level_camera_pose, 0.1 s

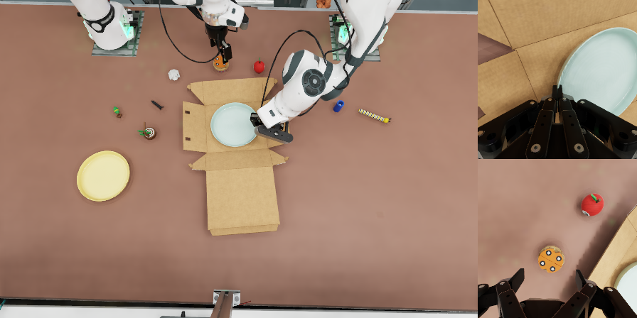R -75 839 703, 0 100 0, 51 0 -86, 89. L 73 902 419, -33 94 7, -92 -34 17, 4. Camera 927, 0 95 32, 100 0 0
R481710426500600500551500414089 L518725355467594507408466517004

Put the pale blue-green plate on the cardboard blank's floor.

L518725355467594506408466518017
